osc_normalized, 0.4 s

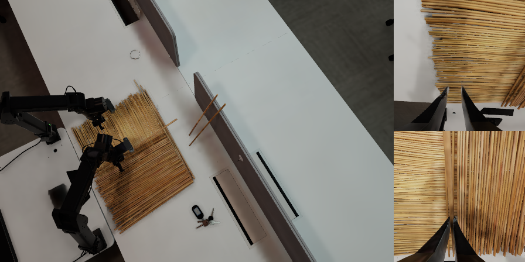R 298 2 103, 25 0 -97, 5 -100 2, 6. L 275 229 96, -1 1 -100, 6 -100 -1, 26. Camera 542 -332 1303, 11 22 -97, 87 -49 -1

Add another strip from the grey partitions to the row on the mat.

[-0.240, 0.123, -0.102, -0.010, 0.178, 0.007, 1.00, 0.073, 0.167, 0.015, -0.001, 0.000, 0.004, 0.41]
